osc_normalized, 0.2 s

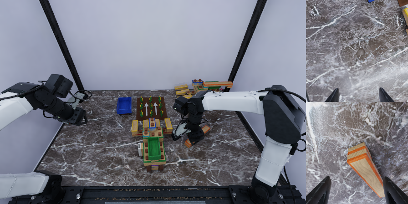R 234 -177 70, 0 -5 -100, 97 23 -1, 65. L 241 332 201, 40 -10 -91, -26 -96 0, 51. Camera -179 3 660, 76 1 -65, 0 -100 -1

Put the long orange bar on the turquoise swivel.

[-0.003, 0.004, 0.003, -0.006, -0.033, -0.367, -0.38, 0.000, 0.000, 0.000, 0.000, 0.000, 0.000, -0.10]
